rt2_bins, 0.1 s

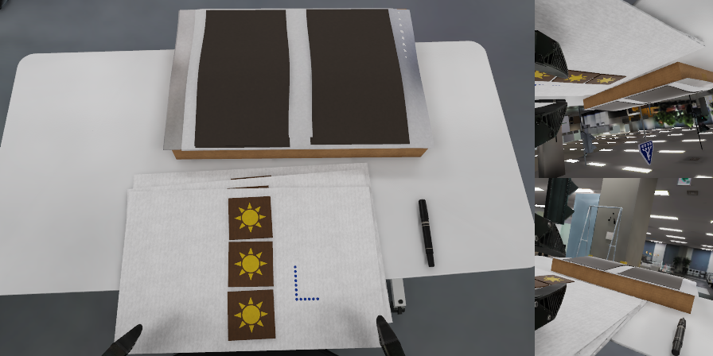R 191 -219 106, 94 32 -9, -2 -22 -98, 33. L 172 204 102, 76 -63 -17, 1 -25 97, 31. Camera 168 -16 867, 36 0 -93, 1 -100 1

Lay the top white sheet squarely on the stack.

0 118 134 124 135 127 124 171 118 125 123 120 128 128 173
